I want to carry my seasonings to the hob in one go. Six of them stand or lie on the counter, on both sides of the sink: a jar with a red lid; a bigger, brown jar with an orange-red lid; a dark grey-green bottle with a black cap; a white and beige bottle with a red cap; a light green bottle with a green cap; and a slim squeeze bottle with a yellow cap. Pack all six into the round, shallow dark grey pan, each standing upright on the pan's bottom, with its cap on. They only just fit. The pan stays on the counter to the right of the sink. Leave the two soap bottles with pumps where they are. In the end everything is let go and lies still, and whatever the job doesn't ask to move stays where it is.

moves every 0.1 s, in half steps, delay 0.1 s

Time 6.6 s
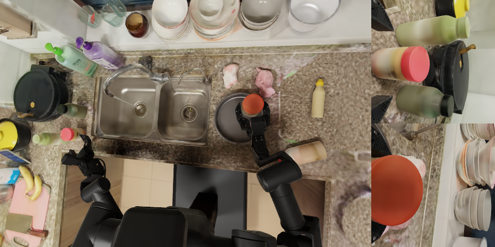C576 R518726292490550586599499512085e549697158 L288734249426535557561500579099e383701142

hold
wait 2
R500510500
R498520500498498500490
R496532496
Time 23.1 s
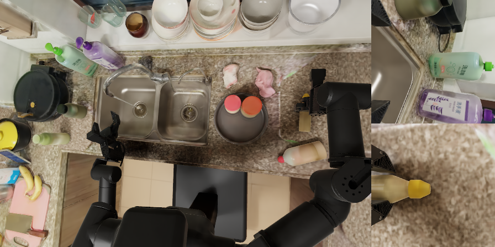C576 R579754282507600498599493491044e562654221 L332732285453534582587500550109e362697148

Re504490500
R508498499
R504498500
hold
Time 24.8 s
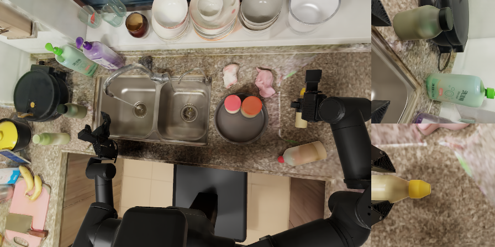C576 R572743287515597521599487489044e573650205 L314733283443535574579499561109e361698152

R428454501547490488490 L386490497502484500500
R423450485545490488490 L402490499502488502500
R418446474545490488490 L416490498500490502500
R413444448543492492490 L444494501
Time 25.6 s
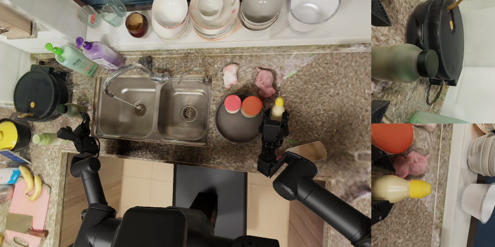C576 R542717277526558577596480482044e581645178 L286732282434535567571500570109e357699160

R381502441537510510490
R389526459537510508490 L500496502
R406536479536508503490e428670493
R424540497534508501490e418660456
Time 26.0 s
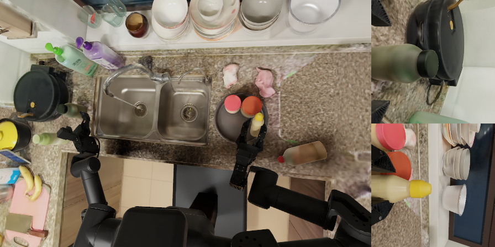C576 R521715269531533589595490470044e574666184 L286732282434535567571500570109e357699160

R448542501536514499490e410640449
R463548505530512497490
R473542513528508497490
R482528516522504496490e438556472
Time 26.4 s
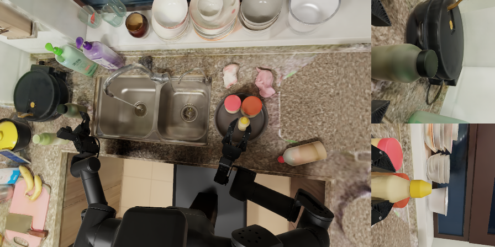C576 R511721270538508592593497463044e559690178 L286731283434535567571499570109e357699160

R487524511514502497490e449544465
R502516502506504501490
R500506500
hold
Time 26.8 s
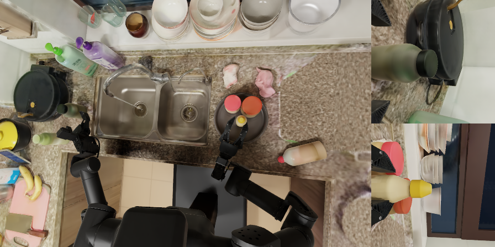C576 R509725272539499592592499461044e550698174 L286731283434535567571499570109e357699160

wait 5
R499506506
R499512512
R499514514e478516478
R499514512e473518467
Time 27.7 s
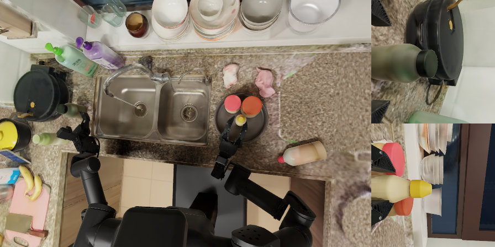C576 R508726274538498592592500462044e549699174 L286731283434535567571500570109e357699160

R506520503
R504518502
R502514504e480510476
R500512502e477512470
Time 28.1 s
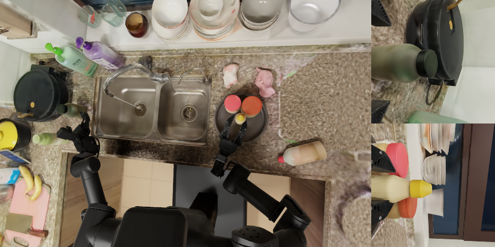C576 R507729276538498593593500462044e545701170 L286731283434535567571500570109e357699160

R506512497
R504506498
R502506498
R500506498
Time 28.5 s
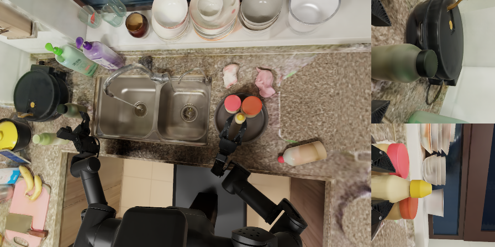C576 R508730275539498592592500461044e542703167 L286731283434535567571500570109e356699160

R500506498
R500506498
R500504498
R500504498
R500504498 L491506509
R500504498 L480510520
R500504498498500502514 L469518535
R500504498e486504477 L459522546
R500504498498500500513e483506472 L459522546
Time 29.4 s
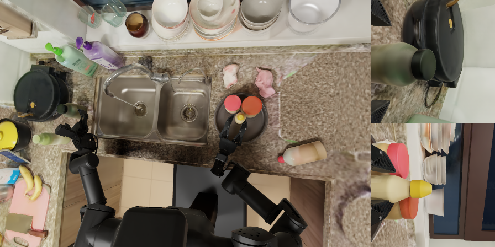C576 R508730275539499592592500461048e542703167 L280734287434535567571500570109e355699166

R502498496500502500507 L462520543
R493494487 L473518532502500500488
R486496475 L482514524502500500488
R481502462e478502452 L493510513500500498460
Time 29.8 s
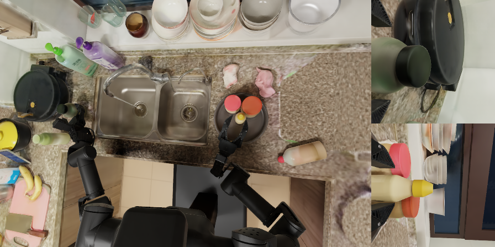C576 R507730273539499592592500461058e540703163 L273737295434534567571500571104e352699175

R480502456e473502443 L497502508500500500460
R493506471 L502504502500500500460
R501504490 L502506500500500500460
R504498500 L504504500500500500460
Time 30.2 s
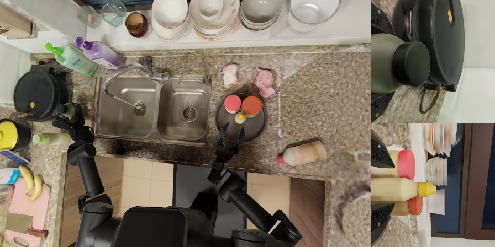C576 R504731267539499592592500461058e538703157 L272737296434534567571499571083e352699178

L504504500500502500460
L504504500
L502504498
L502504498
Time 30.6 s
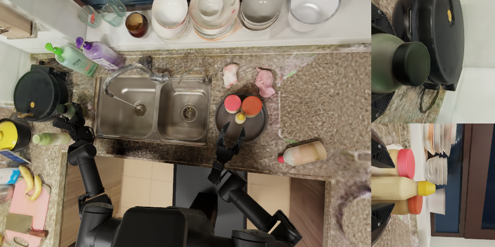C576 R505731267539499592592500461058e538703157 L272737296434533567571499570083e352699177

L502504500
L502504500
L502504500
L500504500
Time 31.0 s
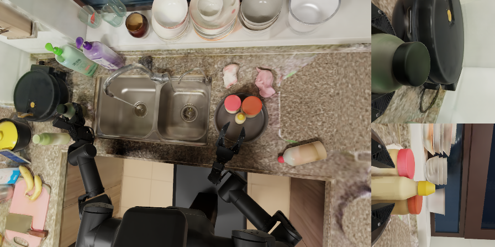C576 R505731267539499592592500461058e537703156 L272737296434533567571499570083e352699177

L500504500
R493490489 L504490498
R484482478500502502500 L506476497
R484456480496506504500e481498464 L529460493500510500490
R485434487494508503500e472498455 L549446489502518502490
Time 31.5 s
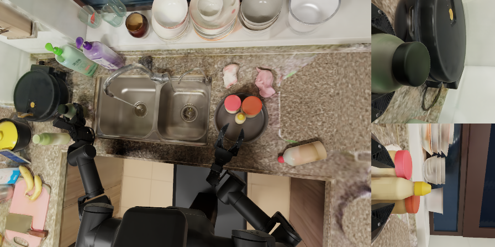C576 R503727265540500592592500460058e537703154 L275737295436535568573499569083e351698174

R511412509492510501521 L578436483502528502490
R529404529488508499521 L598436479502536502490
R560402548484498495534 L609438476504540504490
R581412556479488490524e556474505 L615446475504540504490e510474421
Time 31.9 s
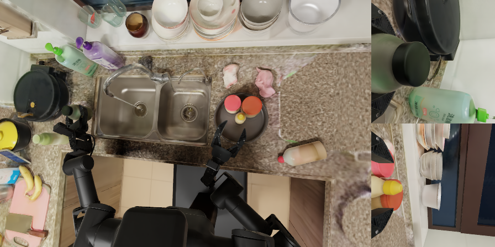C576 R506712268544509589590495456078e537701150 L294727292453535581586499551083e350694160

R598430551478478482524e581452498 L619452475502540502490e513474431
R603452540474472479514 L619452477502540502490
R598472525472470475508 L619456479504542502490
R591478517474470473500 L620462481504542502490
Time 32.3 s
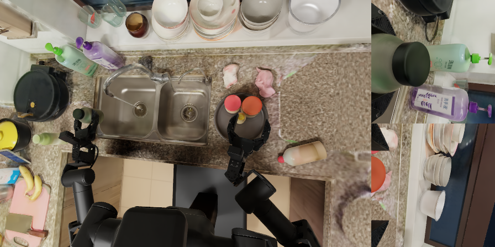C576 R522702277528524593595478477105e553691150 L320720287480535591598499522083e351688146

R580496506472468473500 L620466481502542502490
R572502501472468475500 L626468486504542502490
R565512492472468475500 L626470490504542502490e499486486
R565516488472468473500 L631478490502542500490e496492496
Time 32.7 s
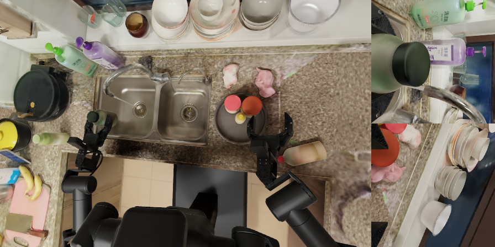C576 R535702279509540591592461508107e569670148 L346716283509535593600499491083e350681139

R562524482470468473500 L629480492504540500490
R558524479472468475500 L633484495504540502490
R551528475472468475500 L635486497504538502490
R547530472470466475500 L637484499504538500490
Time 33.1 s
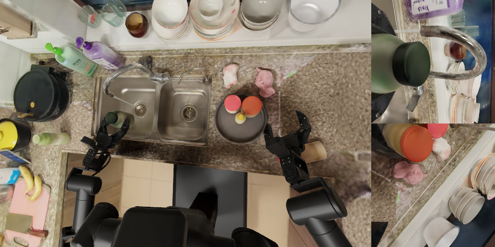C576 R546707275495558581578451540107e573656144 L373715281535535587593499463083e347680140

R541530470470466475500 L637482499504534498490e488520537
R541530468472468473500 L637480499504530500490e494528542
R536534463472466475500 L637478499504524498490
R534534461472466475500 L635474501504522500490
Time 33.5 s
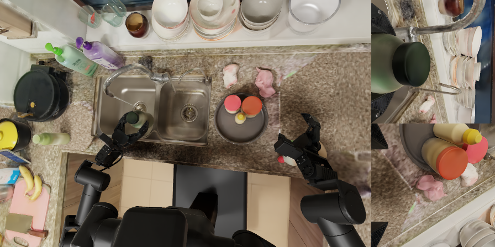C576 R554713268489576565554450568107e576646144 L400714279553535577582498443083e345683148

R532536457470468475500 L637476497504520500490
R528536454470468475500 L637472497506518499490
R527536452472466473500 L637478493504516498490e526552565
R527536448472466473500 L637480493504514498490e540558568
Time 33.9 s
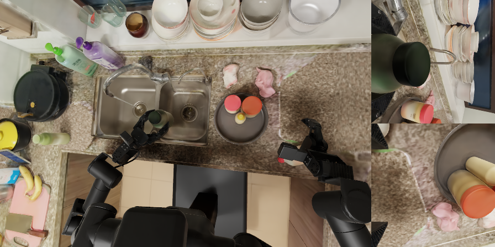C576 R560720258491589544526459588107e577641146 L427713278562535570575499434083e345690160

R523538444470468475500 L639482495504514496490
R524538442470468475500 L637488495506516499490
R522538438472468475500 L635498495504514498490
R522540434472468473500 L635506495502514496490e577548560
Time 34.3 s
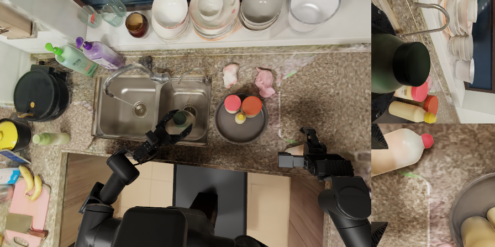C576 R566728246501597523496477597107e578637149 L454714276569535564568499427083e355700173

R516536439474472477500 L631514496504514496490
R511532445478476482500 L627520496504514498490
R508524459483484486500 L609522498502512498490
R503518468487490493500 L594518503502510498490
